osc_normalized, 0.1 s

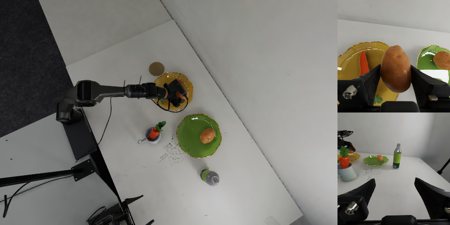R 181 -299 165, 97 -2 -24, 0 -99 11, 100. L 572 98 113, 63 -14 -76, -4 -99 15, 63. Camera 370 -158 955, 12 23 -96, 88 -47 0

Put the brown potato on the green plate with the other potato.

[0.000, 0.000, 0.000, 0.000, 0.000, 0.000, -1.00, -0.007, -0.059, -0.008, -0.002, -0.014, -0.066, 0.56]
